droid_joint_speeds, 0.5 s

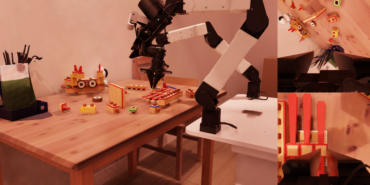R joints 31 139 125 -66 -17 117, 419 0 80, -2 34 -94, 100 8 1, 10. L joints 12 58 59 -42 16 -35, 309 317 271, 76 -12 -64, -37 73 -57, 47. Camera -296 1139 334, 56 -80 -21, -82 -58 0

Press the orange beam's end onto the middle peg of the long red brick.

[-0.14, -0.08, -0.10, 0.17, 0.08, -0.71, 0.39, 0.00, 0.00, 0.00, 0.00, 0.00, 0.00, 0.45]
